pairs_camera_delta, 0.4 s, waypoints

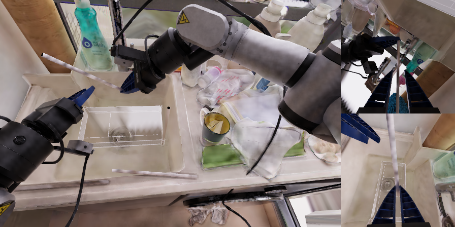R -145 -76 524, -76 39 53, -17 -90 41, 8. L -216 -59 419, 31 -67 67, -84 14 52, 29. Camera 507, 12 -54 -83

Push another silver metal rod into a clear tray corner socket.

R: position x=+1 y=+0 z=+1 rotation rx=+0.1 ry=+0.2 rz=+0.0 grip=-8 | L: position x=+8 y=-16 z=+17 rotation rx=+2.3 ry=-1.5 rz=-0.7 grip=+2
